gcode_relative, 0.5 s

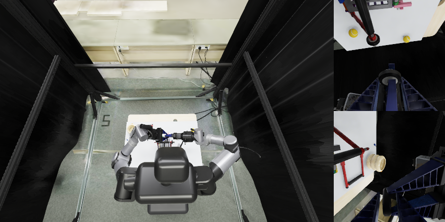R 326 -9 290, 6 91 -41, -11 41 91, 27. L 323 -10 300, 8 -63 -77, 99 -2 12, 35. Camera 40 -1 1440, 42 -1 -91, -2 -100 1

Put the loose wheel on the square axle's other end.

T1 G91 G1 X0.8 Y12.6 Z-5.7 A0.0 B0.0 C0.0 S26.9
T2 G91 G1 X0.0 Y0.0 Z0.0 A0.0 B0.0 C0.0 S0.0
